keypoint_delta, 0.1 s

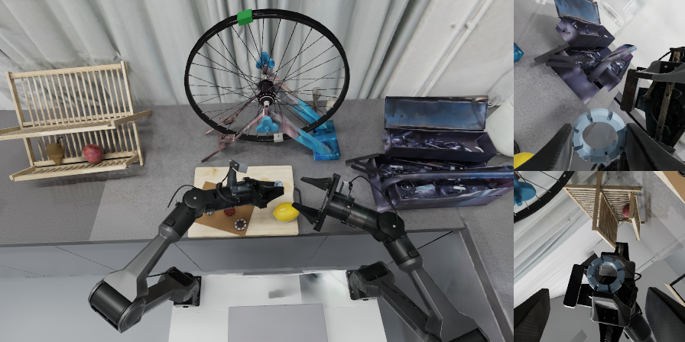R 107 645 311, -89 8 46, -24 76 -60, 72. L 41 650 328, 93 24 30, 38 -64 -67, 36. Camera 904, -1 86 51, 100 2 0

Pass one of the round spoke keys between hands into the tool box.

R498499499496497497497503488 L500500500486523525514477476
